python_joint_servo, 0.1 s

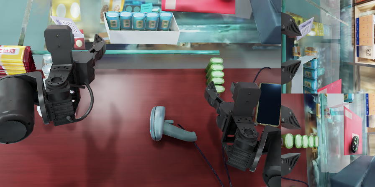R joints -31 -75 64 -134 -84 0 -60, 468 -260 115, 81 -5 -58, -6 -100 0, 55. L joints 96 124 86 -127 107 4 71, 552 128 233, 84 0 -55, 0 -100 0, 56. Camera 149 2 868, 37 -3 -93, -1 -100 2
right.servo_j([-0.533, -1.306, 1.116, -2.341, -1.465, 0.006, -1.050])
right.gripper.move(0.055)
left.servo_j([1.671, 2.161, 1.493, -2.218, 1.871, 0.065, 1.247])
left.gripper.move(0.056)

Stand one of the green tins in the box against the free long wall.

right.gripper.move(0.056)
left.servo_j([1.656, 2.049, 1.497, -2.283, 1.893, 0.099, 1.205])
